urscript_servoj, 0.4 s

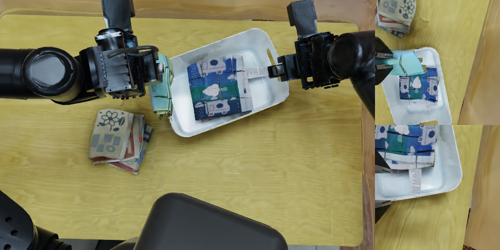R joints -68 -20 78 -62 -97 68 -19, 499 -60 158, 9 24 -97, 54 -83 -15, 37. L joints -69 74 -81 -141 159 -8 76, 341 191 315, 22 -11 -97, 48 -85 20, 9. Camera 149 39 1168, 15 6 -99, 36 -93 0
servoj([-1.1932, -0.3406, 1.3675, -1.0850, -1.6920, 1.1952, -0.3350]) # right
rq_move(166) # right
servoj([-1.2053, 1.2978, -1.4194, -2.4591, 2.7759, -0.1335, 1.3192]) # left
rq_move(232) # left

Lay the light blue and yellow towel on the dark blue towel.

servoj([-1.2596, -0.5151, 1.3725, -1.1498, -1.6032, 1.2111, -0.2376]) # right
rq_move(162) # right
rq_move(255) # left
